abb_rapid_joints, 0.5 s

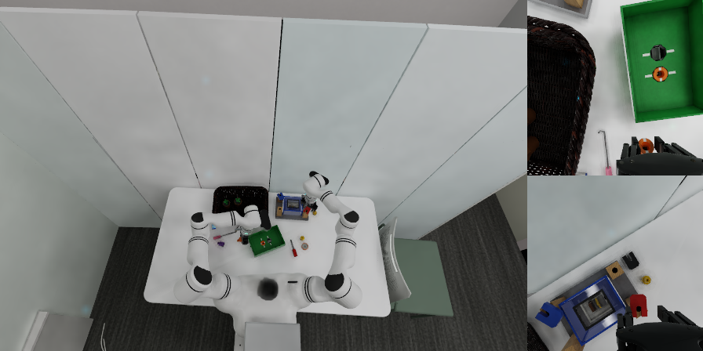R joints 72 89 47 46 74 -78 -115, 453 -211 136, 12 -7 -99, -53 -85 0, 39. L joints -66 -101 -40 -80 -63 91 181, 287 124 87, 0 17 -99, -96 -26 -4, 23. Camera -141 22 1462, 50 1 -86, 3 -100 1
T_ROB_R: MoveAbsJ [71.6,89.2,46.6,46.0,74.1,-78.4,-115.1], vmax, fine, tool0;
T_ROB_R: g_MoveTo 38.5;
T_ROB_L: MoveAbsJ [-65.6,-101.1,-40.0,-80.5,-62.8,90.9,181.0], vmax, fine, tool0;
T_ROB_L: g_MoveTo 23.0;

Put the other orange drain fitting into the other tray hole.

T_ROB_R: g_MoveTo 39.0;
T_ROB_L: MoveAbsJ [-54.2,-91.6,-47.4,-95.2,-60.3,78.3,181.1], vmax, fine, tool0;
T_ROB_L: g_MoveTo 0.0;
